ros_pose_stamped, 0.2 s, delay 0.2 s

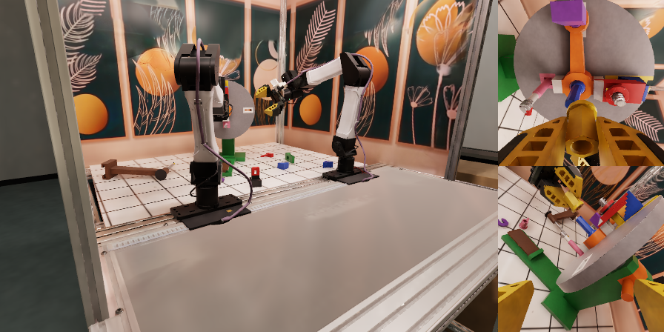R 345 -136 278, 29 91 -28, 77 -4 64, 92. L 339 71 261, 83 -54 -10, 9 -5 100, 24. Camera -667 608 328, 80 -54 -26, -55 -83 0
right_pose: {position: {x: 0.3445, y: -0.1358, z: 0.2776}, orientation: {x: -0.434, y: -0.674, z: -0.577, w: 0.156}}
right_gripper: {position: 0.0920}
left_pose: {position: {x: 0.3389, y: 0.0709, z: 0.2606}, orientation: {x: 0.651, y: 0.355, z: 0.318, w: 0.591}}
left_gripper: {position: 0.0238}

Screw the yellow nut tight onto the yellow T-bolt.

right_gripper: {position: 0.0930}
left_pose: {position: {x: 0.3478, y: 0.0626, z: 0.2942}, orientation: {x: 0.618, y: 0.341, z: 0.328, w: 0.628}}
left_gripper: {position: 0.0118}
